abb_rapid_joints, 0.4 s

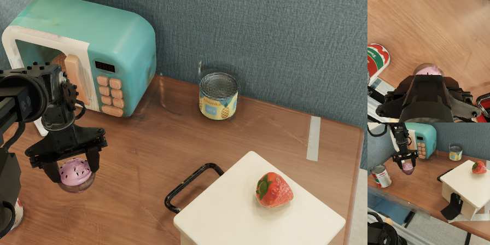R joints 23 9 22 1 58 -23, 274 115 83, -4 -2 -100, 68 -73 -1, 39. Camera 10 -153 596, 59 24 -77, 38 -93 0
MoveAbsJ [23.3,9.2,22.3,1.1,57.5,-23.0], vmax, fine, tool0;
g_MoveTo 38.5;

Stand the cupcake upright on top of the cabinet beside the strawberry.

MoveAbsJ [13.8,0.9,22.9,0.9,63.7,-18.6], vmax, fine, tool0;
g_MoveTo 32.5;
